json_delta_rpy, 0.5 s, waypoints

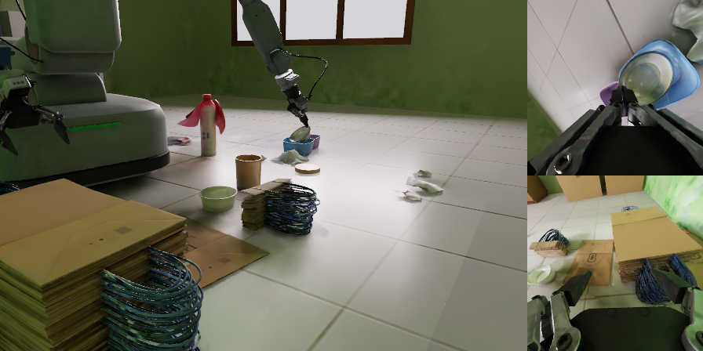R 294 -201 227, 79 14 -59, 15 -99 -3, 101. L 87 869 119, 16 44 -88, -31 -83 -47, 3. Camera 1167 -427 413, -69 66 -29, 69 72 0

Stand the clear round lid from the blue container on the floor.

{"left": {"position": {"x": 1.1, "y": -3.5, "z": 28.9}, "rotation": {"roll": -0.2, "pitch": -0.3, "yaw": 0.1}, "grip": 0.00}}
